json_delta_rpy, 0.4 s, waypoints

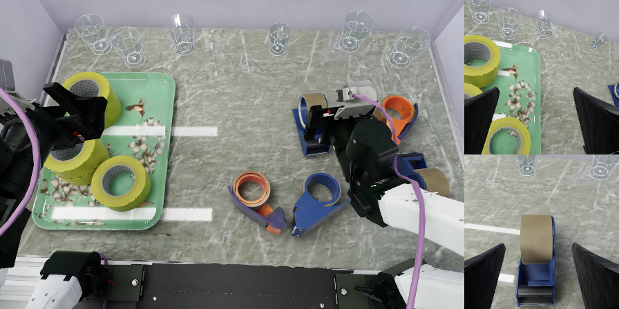R 372 -187 135, 97 16 -19, 16 -99 2, 78. L 274 281 292, 98 -6 -21, 1 -95 32, 86. Camera -1 2 731, 40 3 -92, 3 -100 -2

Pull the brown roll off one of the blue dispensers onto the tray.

{"right": {"position": {"x": 22.7, "y": 6.2, "z": -26.7}, "rotation": {"roll": 1.1, "pitch": -8.4, "yaw": 0.4}}, "left": {"position": {"x": -6.8, "y": -22.5, "z": -10.9}, "rotation": {"roll": 11.4, "pitch": -6.4, "yaw": -9.1}}}
